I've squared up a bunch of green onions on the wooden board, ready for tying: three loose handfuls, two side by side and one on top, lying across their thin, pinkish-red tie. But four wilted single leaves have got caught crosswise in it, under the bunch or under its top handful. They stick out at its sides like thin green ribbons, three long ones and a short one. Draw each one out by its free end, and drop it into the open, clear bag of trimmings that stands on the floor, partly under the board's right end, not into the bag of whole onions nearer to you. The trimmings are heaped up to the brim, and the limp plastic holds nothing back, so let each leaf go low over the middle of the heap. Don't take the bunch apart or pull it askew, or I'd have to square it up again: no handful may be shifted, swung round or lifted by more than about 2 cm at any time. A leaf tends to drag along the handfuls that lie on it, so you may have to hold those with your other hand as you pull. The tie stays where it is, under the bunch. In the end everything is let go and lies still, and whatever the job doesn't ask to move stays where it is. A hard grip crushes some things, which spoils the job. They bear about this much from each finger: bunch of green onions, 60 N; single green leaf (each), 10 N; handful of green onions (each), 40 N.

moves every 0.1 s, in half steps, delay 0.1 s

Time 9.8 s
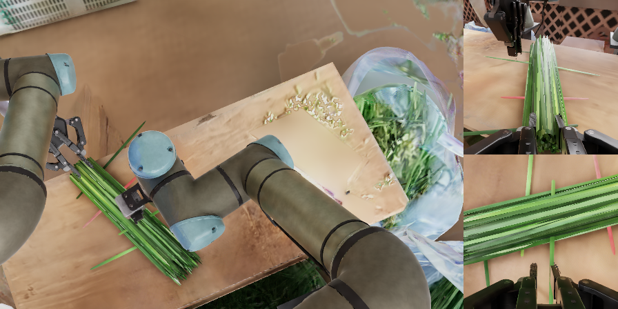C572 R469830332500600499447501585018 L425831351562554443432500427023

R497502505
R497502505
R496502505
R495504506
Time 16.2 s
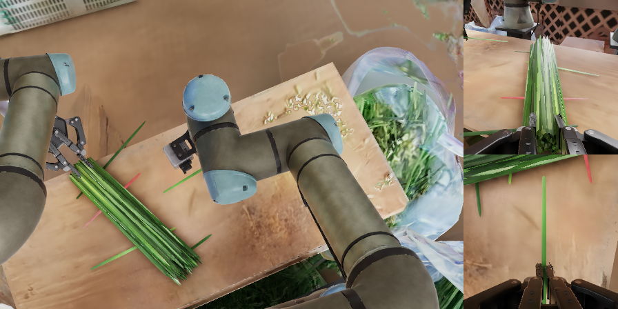C572 R493821356500600500447500585005 L425831351562554443432500427023

R665492665
R703496664
R738500651
R764504628
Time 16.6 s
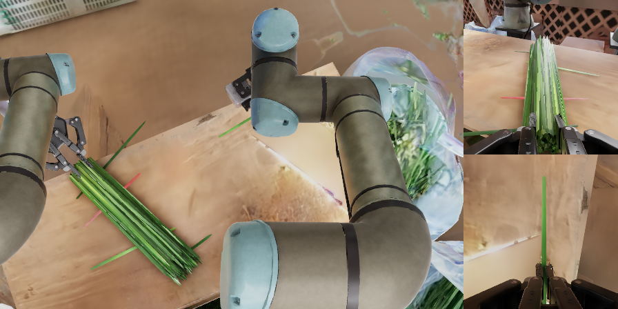C572 R523819385500600500447500585005 L425831351562554443432500427023

R778506600
R779510566
R758512535
R726512510
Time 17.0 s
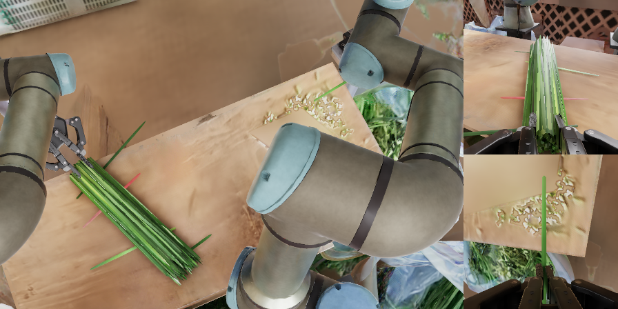C572 R573820402500600500447500585005 L425831351562554443432500427023

R674512497
R610510493
R548506496
R510502498
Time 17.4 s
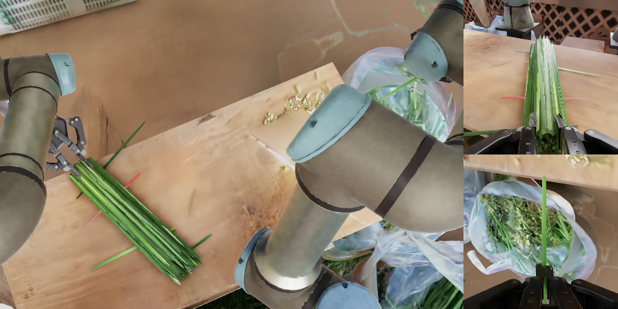C572 R602821402500600500447500585005 L425831351562554443432500427023

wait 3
R502514501
R507546503
R517592506
R522636504
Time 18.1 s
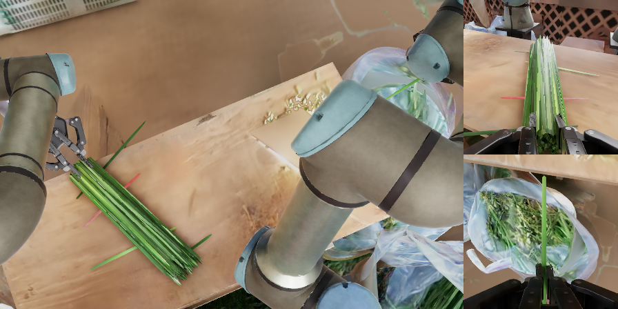C572 R603826403500600500447500585005 L425831351562554443432500427023

R525666499
R519684487
R512692475
R501686465
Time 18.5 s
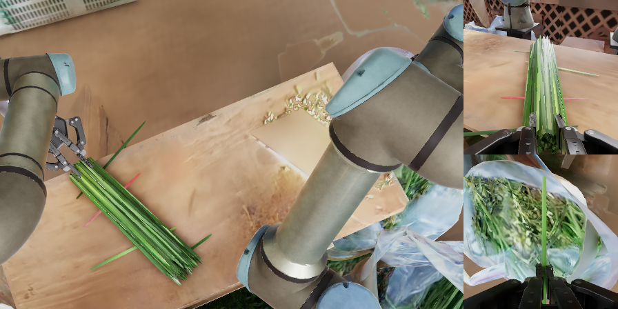C572 R607855402500600500447500585005 L425831351562554443432500427023

R494672457
R488644456
R488610461
R489568472
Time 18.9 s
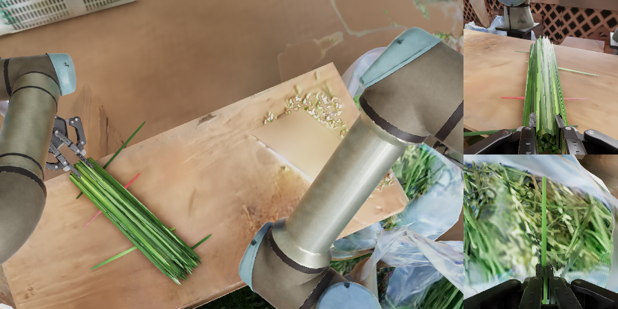C572 R606884396500600500447500585005 L425831351562554443432500427023

R493530486
R498510495
hold
hold
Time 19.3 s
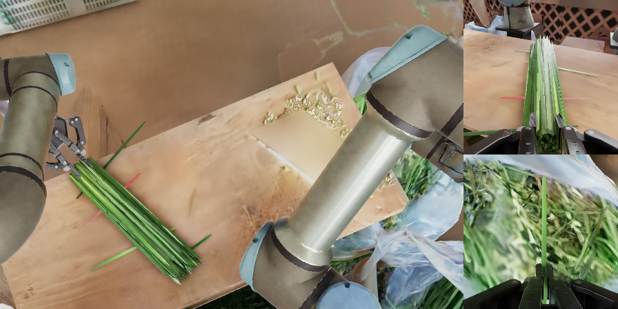C572 R605890393500600500447500585005 L425831351562554443432500427023

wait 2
R500498500500500500514 L500500500500500500540
R500496500500500500513 L500500500500500500540
R500496500500500500512 L500500500500500500540
R500496500 L500500500500500500540
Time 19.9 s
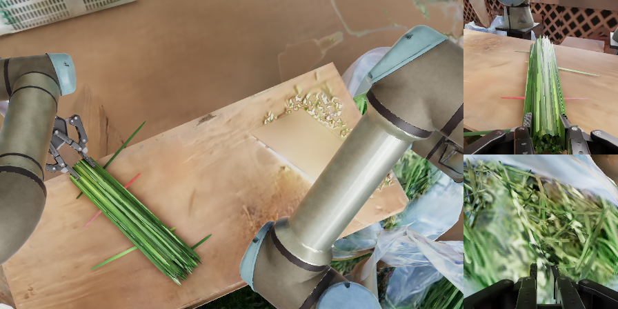C572 R605890393500600500447500585018 L425831351562554443432500427040

L500500500500500500530
L500500500500500500518
L500500500500500500507
hold
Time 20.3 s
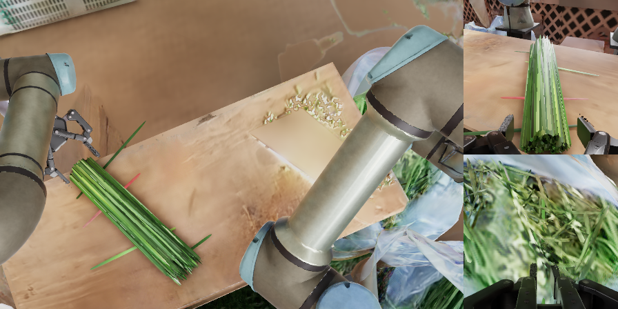C572 R605890393500600500447500585018 L425831351562554443432500427076

hold
R500490500 L500512500
R500480500 L499524502
R500476500 L499532502
R500474500 L500528500
R500472500 L501520498
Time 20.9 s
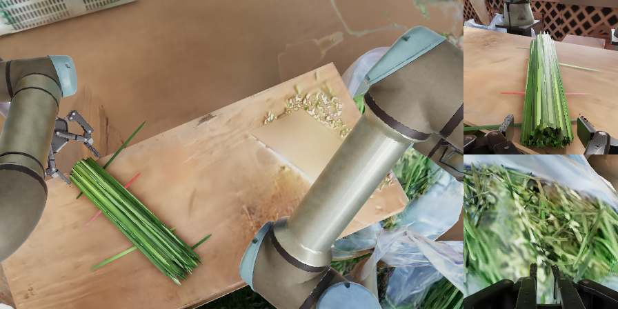C572 R605887393500600500447500585018 L425833352562554443432500427076

R500466500 L499516497
R500468500 L499514497
R500476500 L499512497
R500478500 L501508498500502500466
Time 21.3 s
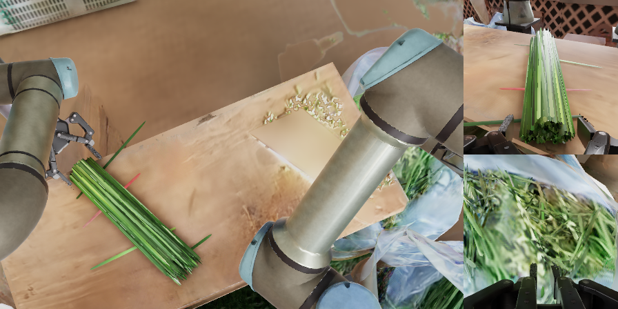C572 R605881393500600500447500585018 L425836352562554443432500427076

R500478500 L501506498500502500466
R500476500 L501504498498502499467
R500478500 L500504500497500501482
R500480500 L500504500497500501494
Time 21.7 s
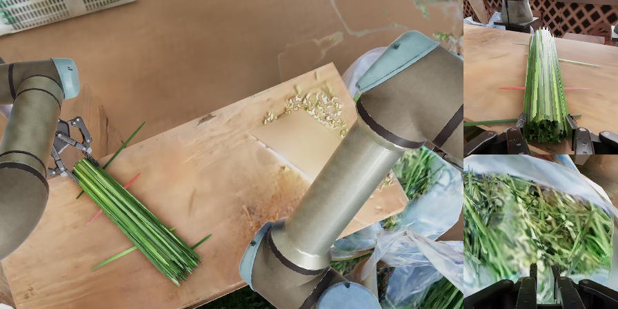C572 R605877393500600500447500585018 L425836352561554442431500427047

R500482500 L500502500500500500495
R500484500 L500502500500500500495
R500486500
R500488500
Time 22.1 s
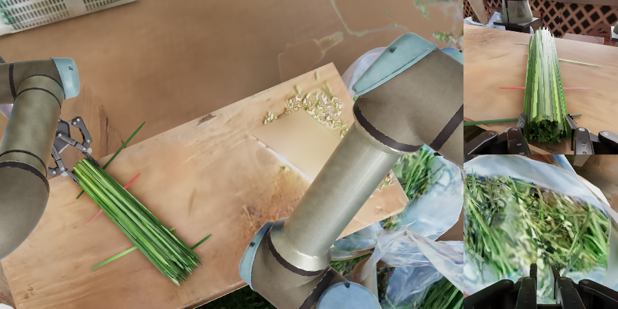C572 R605874393500600500447500585018 L425837352561554442431500427046

R500490500
R500490500
R500490500
R500490500 L499500497
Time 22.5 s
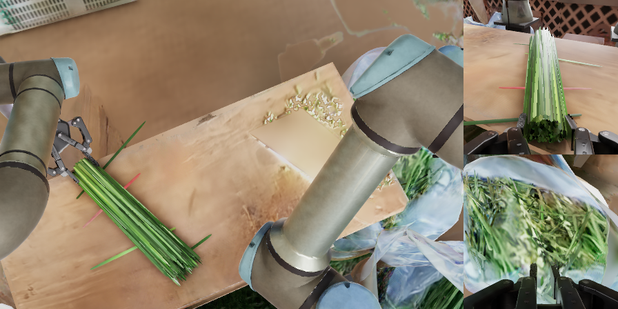C572 R605872393500600500447500585018 L425837352561554442431500427046

R500492500
R500492500
R500494500
R500494500
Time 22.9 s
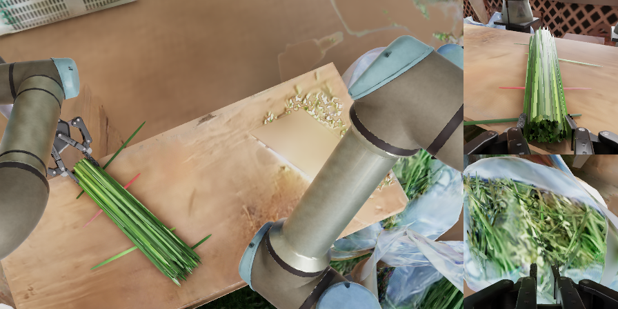C572 R605871393500600500447500585018 L425837352561554442432500427046

R500496500
R500494500
R500494500 L498500499
R500494500 L498498499
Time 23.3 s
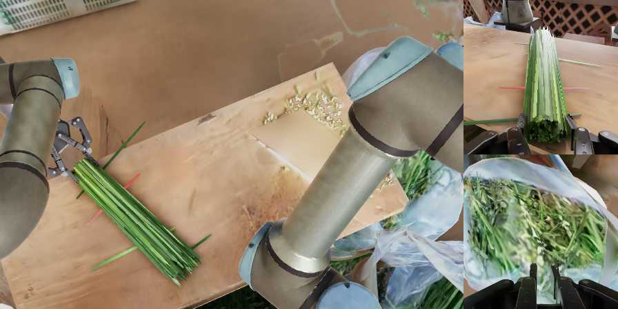C572 R605869393500600500447500585018 L425837352561554442432500427046

R500496500
R500494500
R500494500
R500494500
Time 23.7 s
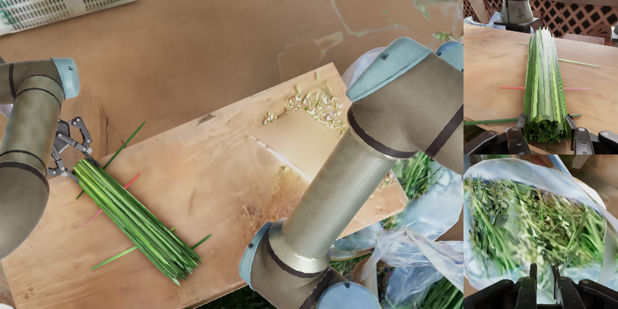C572 R605869393500600500447500585018 L425836352561554442432500427046

hold
hold
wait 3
R503480504
R508430511
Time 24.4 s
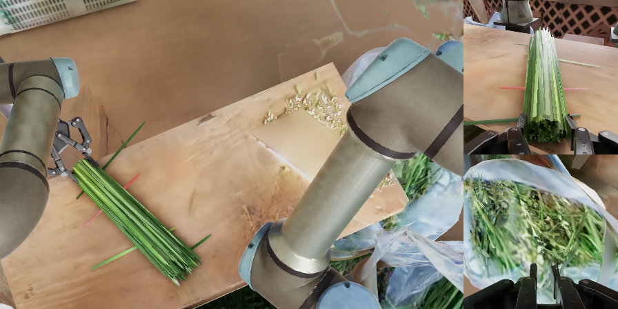C572 R605868393500600500447500585018 L425836351561554442432499427046

R513362515
R511308514
R501290503
R493308492
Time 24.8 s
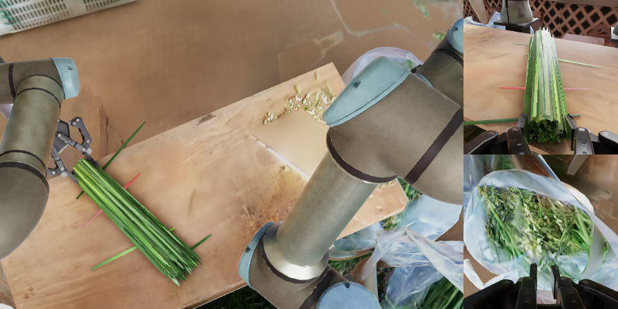C572 R607843395500600500447500585018 L425836351561554442432499427046

R490366489
R494436495
R498484499
hold
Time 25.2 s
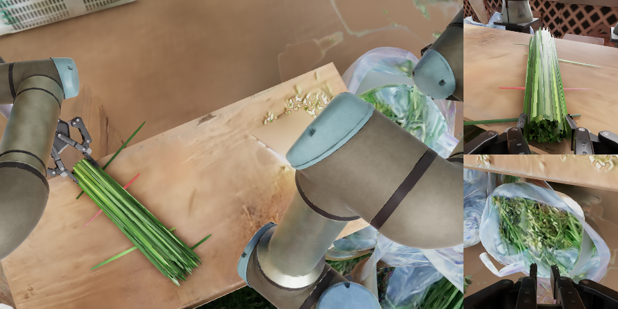C572 R605822393500600500447500585018 L425836351561554442432499427046

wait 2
R492500507
R464500520500498500500
R420500537500494500500
R371502552500492500500
R329504556500490500500
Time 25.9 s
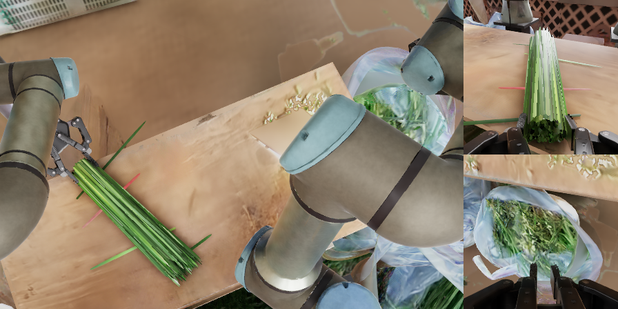C572 R600822396500600500446500584018 L425836352561554442432499427046

R292506556500488500500
R260506543500484500500
R236506525500484500500
R218504501500484500500
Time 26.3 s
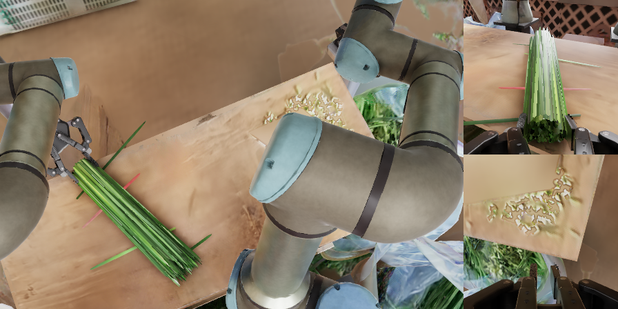C572 R558822406500600500438500579018 L425836352561554442432499427046

R211506470500484500500
R211506442500482500500
R221506416500482500500
R241508392500484500500
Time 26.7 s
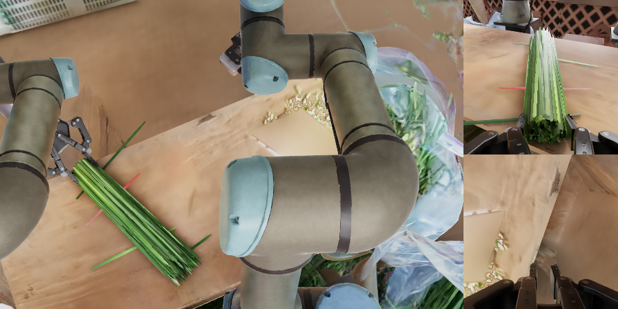C572 R513823402500600500432500573018 L425836352561554442432500427046

R268506378500484500500
R297504372500486500500
R332506373498488499500
R367504388498490499500
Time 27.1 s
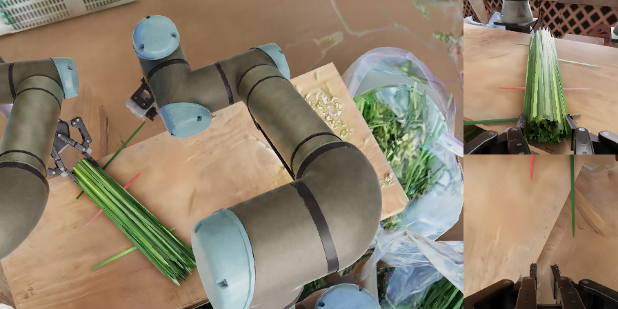C572 R470823381500600501424500565018 L425836352561554442432500427046

R405504411500492500500
R444502445
R474502475
R495502493
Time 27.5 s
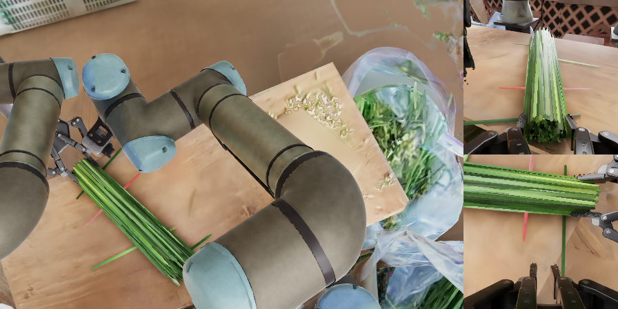C572 R450824364500600500421500562018 L425836352561554442432500427046

hold
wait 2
R485526513
R458576533
R447598541
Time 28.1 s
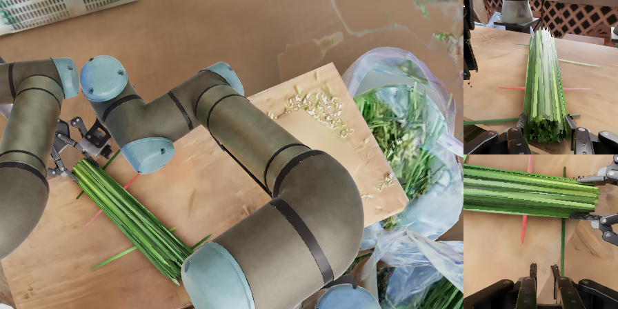C572 R448826365500600500421500562018 L425836352561554442432500427046

R466568526
R489522508
hold
hold
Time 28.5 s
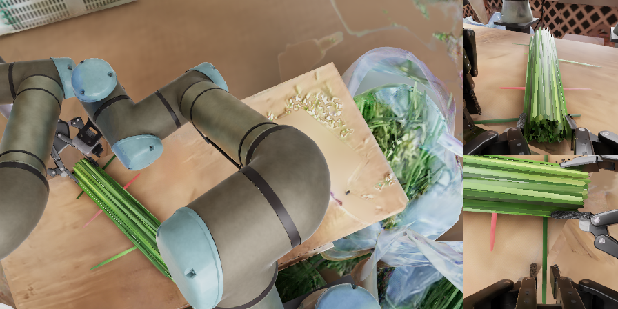C572 R443837369500600500421500562018 L425836352561554442432500427046

hold
R497502501
R499504502
R500506500
R500506500
R501506498
R501506498
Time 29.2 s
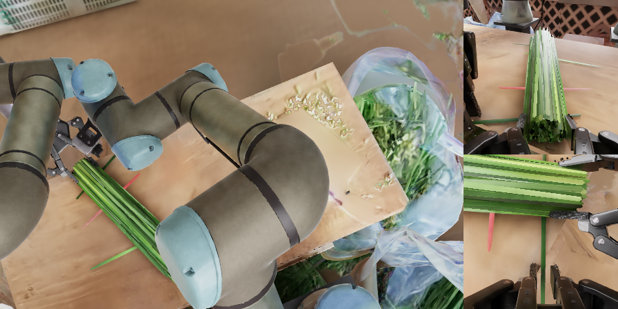C572 R443838369500600501421500562018 L425836352561554442432500427046

R501504498
R501506498
R503506499
R503506499
R503504499
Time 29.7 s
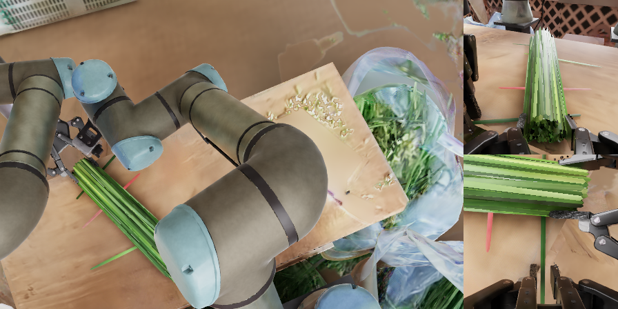C572 R442838369500600501421500562018 L425836352561554442432500427046

hold
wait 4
R501500498498500499487
R501500498498500499487
R500500500500500500488
